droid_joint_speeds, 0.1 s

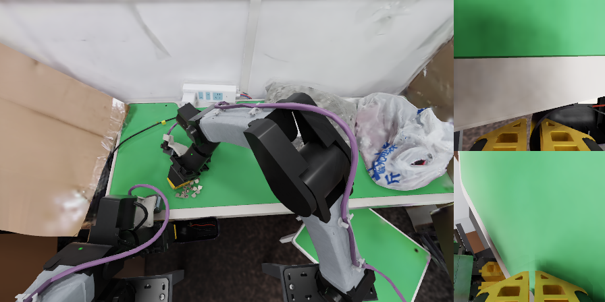R joints 38 133 89 -44 -49 2, 256 131 13, -45 61 -65, 40 -51 -76, 0. L joints -9 56 5 -20 23 -17, 137 145 -21, 25 -42 -87, 1 -90 44, 5. Camera 69 13 561, 46 -5 -89, -6 -100 3

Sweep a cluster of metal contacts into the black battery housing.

[0.05, -0.24, -0.41, 0.26, 0.03, 0.08, 1.00, 0.00, 0.00, 0.00, 0.00, 0.00, 0.00, 1.00]
